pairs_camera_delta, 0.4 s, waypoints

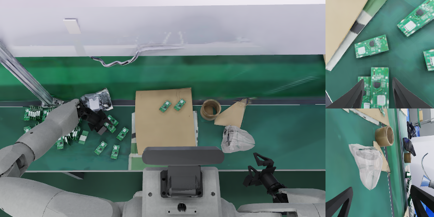R 403 236 1172, -33 -58 74, 11 -81 -58, 84. L -279 97 1361, 56 46 69, -67 74 5, 42. Camera 1345, 0 -37 -93

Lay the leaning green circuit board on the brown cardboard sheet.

R: position x=+0 y=+0 z=+0 grip=+1 | L: position x=+7 y=+7 z=+29 rotation rx=-1.0 ry=+0.1 rz=+0.0 grip=+1
